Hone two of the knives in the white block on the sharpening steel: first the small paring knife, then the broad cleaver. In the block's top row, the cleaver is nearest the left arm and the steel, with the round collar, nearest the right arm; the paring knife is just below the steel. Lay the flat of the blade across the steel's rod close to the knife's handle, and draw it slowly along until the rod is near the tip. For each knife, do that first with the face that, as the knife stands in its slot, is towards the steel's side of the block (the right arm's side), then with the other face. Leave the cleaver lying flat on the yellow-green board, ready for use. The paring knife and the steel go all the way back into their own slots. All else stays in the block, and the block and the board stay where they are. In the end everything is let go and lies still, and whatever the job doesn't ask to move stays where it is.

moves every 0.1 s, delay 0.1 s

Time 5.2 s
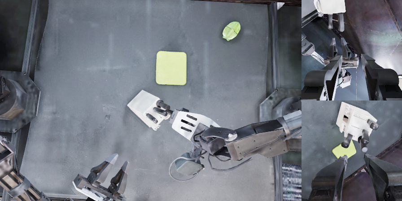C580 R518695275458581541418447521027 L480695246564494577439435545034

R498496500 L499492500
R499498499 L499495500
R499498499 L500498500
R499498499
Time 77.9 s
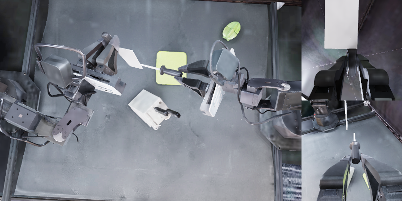C580 R516664298419545538541496591014 L479646309544496590417536542015

L503505500
L502503499
L502502500
hold
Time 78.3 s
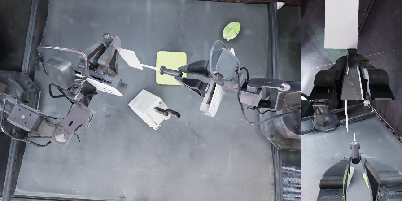C580 R516664298419545538541496591014 L480647308544496590416535543015

hold
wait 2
L502506497502500499490
L505512494503500498490
L508521492503500498490
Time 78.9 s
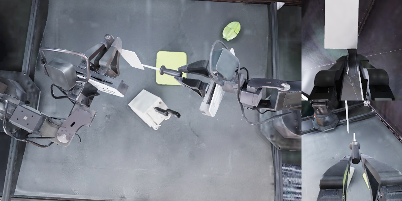C580 R516664298419545538541496591014 L481648308544494590417535543015

L510527491503500499490
L513532490
L513531491
L509522493
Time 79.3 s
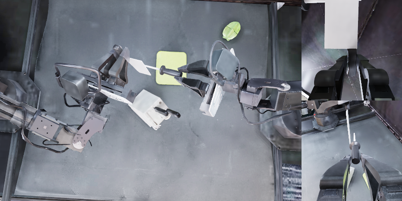C580 R516664298419545538541496591014 L485658306543491590417535544015

L508519494
L507517494
L506516495
L505514496
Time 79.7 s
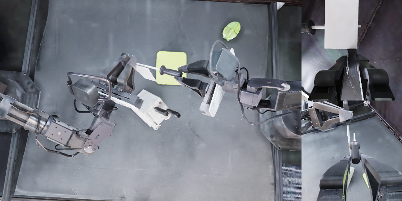C580 R516664298419545538541496591014 L488666305544490589417535544015

L503510497
L502505500
L502503503
L502502505
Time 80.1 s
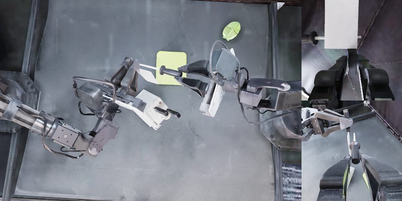C580 R516664298419545538541496591014 L489669304544490589417534545015

L501501505
L501500505
L502499507
L501499505
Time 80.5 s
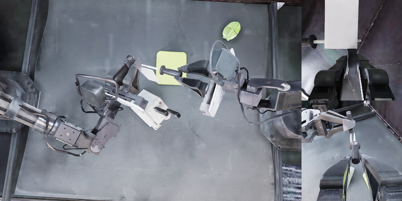C580 R516664298419545538541496591014 L490670306544490589417534545015

L500498503
L499498500
L499498500
L499498500
L499498500
L499498500
L499498500
L499498500
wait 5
L499497501
L499496503
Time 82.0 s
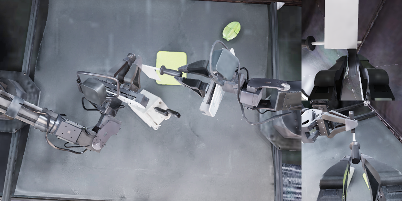C580 R516664298419545538541496591014 L491670307544490589417534545015

L498494504
L498494504
L497493505
L498493505
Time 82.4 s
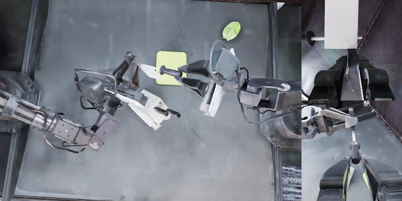C580 R516664298419545538541496591014 L490668307544491589418536545015

L497493505
L497494506
L497493506
L498493506
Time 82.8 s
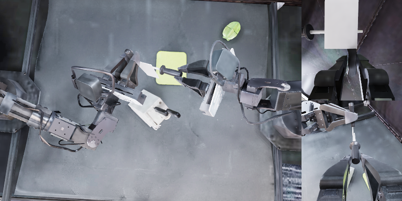C580 R516664298419545538541496591014 L489666308545491589418536545015

L498493506
L497493506
L497492507
L497492506
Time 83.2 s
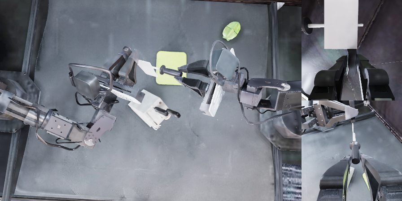C580 R516664298419545538541496591014 L489664309545491589418536545015

L498493506
L498493506
L498493506
L497492506
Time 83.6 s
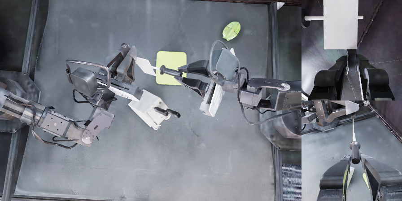C580 R516664298419545538541496591014 L488661309545491589418535545015

L498492506
L498493505
L498492505
L499492505
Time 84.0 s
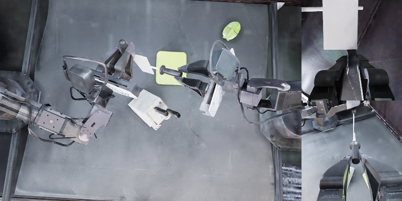C580 R516664298419545538541496591014 L487659310545491589418535545015

L499492505
L499492504
L498491504
L499491505
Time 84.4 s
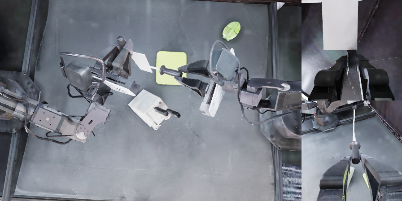C580 R516664298419545538541496591014 L486657311544491589418535545015

L499491505
L499491504
L499490504
L499490504
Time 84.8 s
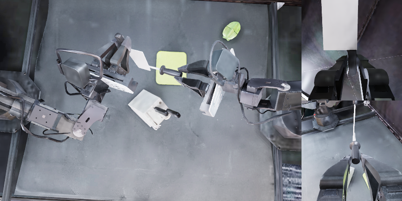C580 R516664298419545538541496591014 L485655312544491589417535545015

L500490504
L500490504
L499487504
L497484504
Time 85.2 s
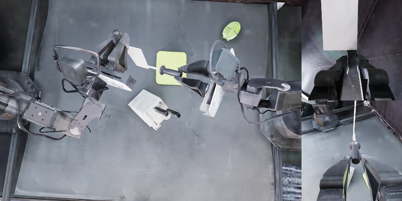C580 R516664298419545538541496591014 L484652313544491589417534545015

L497483507
L499483509
L502488510
L504492510
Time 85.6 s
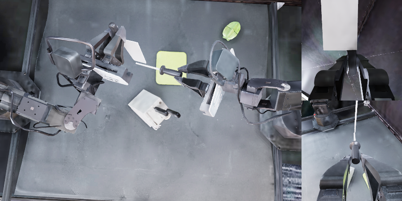C580 R516664298419545538541496591014 L482648316544491589417535544015

L505494507
L504496504
L503496502
L503496500
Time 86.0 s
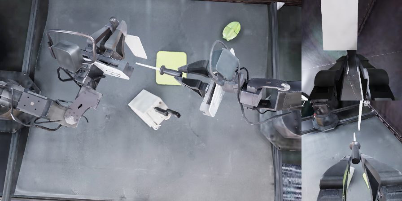C580 R516664298419545538541496591014 L483647318544491589417535544015

L503496500
L503496500
L502498501
hold
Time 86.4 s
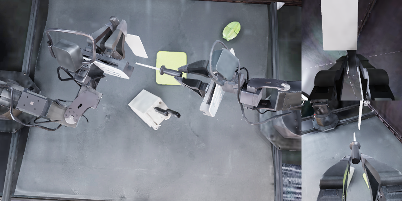C580 R516664298419545538541496591014 L483646318544491589417535544015

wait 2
L501502499
L501502499
L502505497502499500490
L503510494504498500490
L505515490506497499490
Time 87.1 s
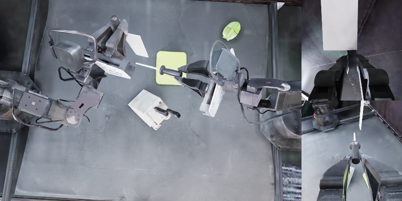C580 R516664298419545538541496591014 L484647318543489590417534544015

L505518488507497499490
L508525487505498500490
L510531489503499500490
L511536491
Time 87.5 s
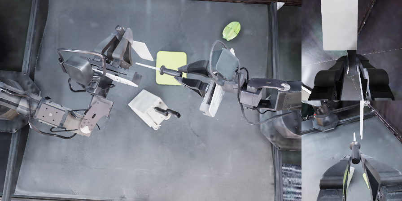C580 R516664298419545538541496591014 L486652315539483590416534543015

L511535493
L507525494
L505522494
L504521494
